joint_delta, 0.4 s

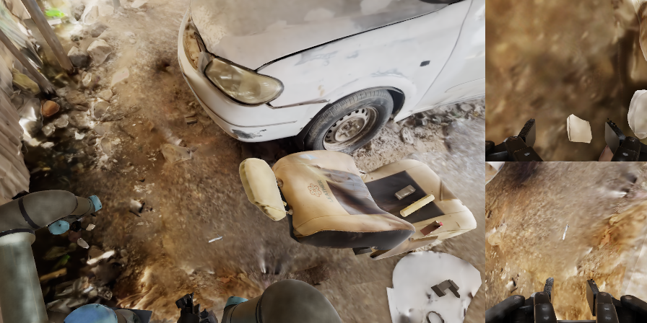R joints 170 -64 137 -182 -129 -51, 115 115 205, 65 12 -75, -60 -53 -61, 40. L joints 127 -8 66 -151 -100 -35, 530 842 -174, 12 -12 -99, -94 29 -15, 79. Camera -51 -57 1171, 63 4 -78, 7 -100 0

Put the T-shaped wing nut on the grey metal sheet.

R500500500500500500501 L478368690446461627505
